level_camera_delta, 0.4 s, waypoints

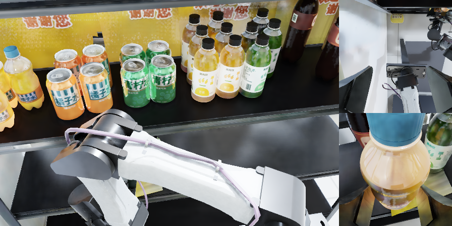R -145 683 469, 2 16 99, 99 13 -5, 61. L -359 175 300, -9 89 45, 98 0 18, 87. Camera 486, 0 69 73, 100 0 0

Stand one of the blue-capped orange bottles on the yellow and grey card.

R534528491494500484459 L500500500
